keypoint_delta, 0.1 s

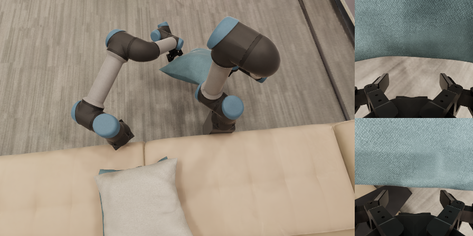R 317 1111 627, -22 96 -18, 66 28 70, 85. L 5 1266 854, 38 67 -63, -65 -29 -70, 85. Camera 1534, 0 95 30, 100 0 0

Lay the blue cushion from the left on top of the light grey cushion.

R476485490499502500508501504 L491485500497499498507497502
